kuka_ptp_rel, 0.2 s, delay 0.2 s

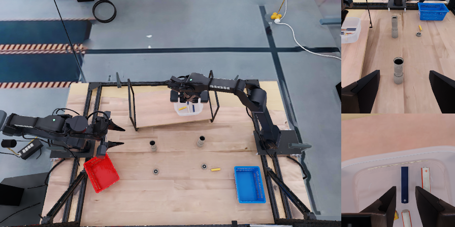R joints -25 123 103 -62 15 67, 229 -74 76, 28 -2 -96, -5 -100 0, 19. L joints -9 25 29 -32 -7 -5, -15 226 204, 1 -89 -46, -100 0 -1, 53. Camera -305 19 1005, 44 0 -90, -2 -100 -1

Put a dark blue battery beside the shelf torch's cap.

R: PTP_REL {A1 -0.23, A2 0.19, A3 -0.19, A4 0.40, A5 -0.06, A6 0.00}
R: GRIP(0.0)
L: GRIP(53.8)
